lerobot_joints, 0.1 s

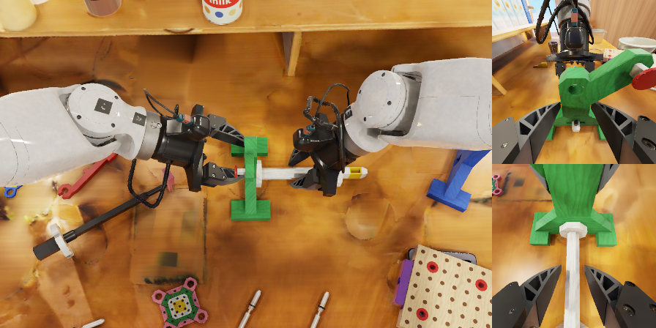R joints 16 -62 -59 -90 74 3 29, 418 -70 30, 0 49 -87, 100 -1 -1, 39. L joints -6 -50 47 -84 -75 -21 -39, 421 32 91, -1 -86 -52, -100 2 -1, 60. Camera 94 39 784, 42 -1 -91, -4 -100 0
{"right_j1.pos": 16.2, "right_j2.pos": -62.3, "right_j3.pos": -58.7, "right_j4.pos": -89.5, "right_j5.pos": 73.7, "right_j6.pos": 2.8, "right_j7.pos": 28.7, "right_grip.pos": 43, "left_j1.pos": -5.7, "left_j2.pos": -49.7, "left_j3.pos": 46.7, "left_j4.pos": -83.8, "left_j5.pos": -74.7, "left_j6.pos": -20.6, "left_j7.pos": -39.0, "left_grip.pos": 67}

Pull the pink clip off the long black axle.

{"right_j1.pos": 16.2, "right_j2.pos": -62.3, "right_j3.pos": -58.7, "right_j4.pos": -89.5, "right_j5.pos": 73.7, "right_j6.pos": 2.8, "right_j7.pos": 28.7, "right_grip.pos": 45, "left_j1.pos": -5.7, "left_j2.pos": -49.7, "left_j3.pos": 46.7, "left_j4.pos": -83.8, "left_j5.pos": -74.7, "left_j6.pos": -20.6, "left_j7.pos": -39.0, "left_grip.pos": 71}
